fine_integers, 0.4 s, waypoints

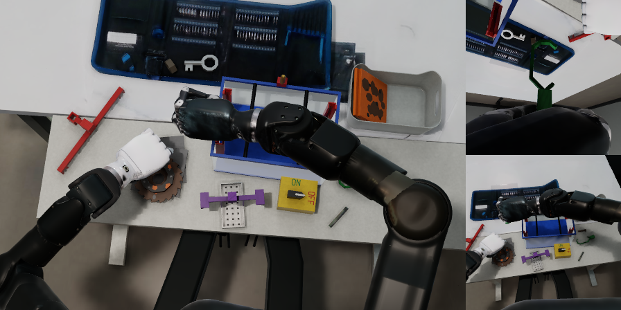R 480 161 301, 55 45 -71, -61 79 3, 15, tips -33 91 166, -36 132 177, -33 94 115, -52 95 112, -70 99 108. L 407 231 61, 15 -4 -99, 76 -63 14, 23, tips 4 92 163, 5 139 176, 14 99 111, 32 102 111, 50 107 111. Camera 145 10 1279, 25 5 -97, 20 -98 0
47967,16063,30148,-7621,22569,3525,1524,-3283,9100,16645,-3556,13189,17702,-3318,9365,11523,-5185,9461,11249,-7021,9854,10844,40713,23059,6050,27386,13023,1823,2308,364,9225,16336,543,13927,17632,1357,9921,11150,3208,10239,11089,4957,10708,11054

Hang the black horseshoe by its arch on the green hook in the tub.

46423,17913,28636,-9720,21653,4497,0,-3290,9042,16662,-3551,13148,17690,-3318,9365,11523,-5185,9461,11249,-7021,9854,10844,37156,25270,5915,29107,11313,468,3034,365,9246,16329,543,13869,17613,1357,9921,11149,3208,10239,11089,4957,10708,11054
